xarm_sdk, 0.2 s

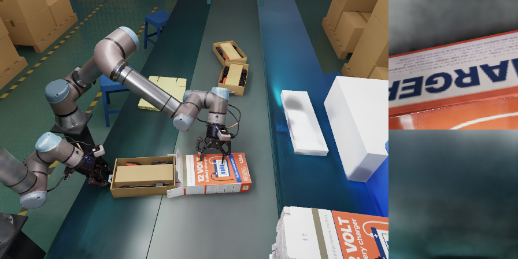R 345 -24 22, 55 11 -83, -19 98 0, 50. L 772 90 71, -3 -64 -77, 100 -4 0, 87. Camera 789 -594 961, -10 70 -71, 99 14 0
right.set_servo_cartesian([345.2, -23.8, 22.3, 179.9, 34.4, -169.1])
right.set_gripper_position(485)
left.set_servo_cartesian([771.6, 89.8, 70.7, -179.9, 39.9, 87.9])
left.set_gripper_position(848)

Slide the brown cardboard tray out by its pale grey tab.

right.set_servo_cartesian([322.3, -26.9, 24.1, 180.1, 30.0, -168.8])
right.set_gripper_position(91)
left.set_servo_cartesian([771.5, 89.9, 70.9, -179.9, 39.8, 87.9])
left.set_gripper_position(850)
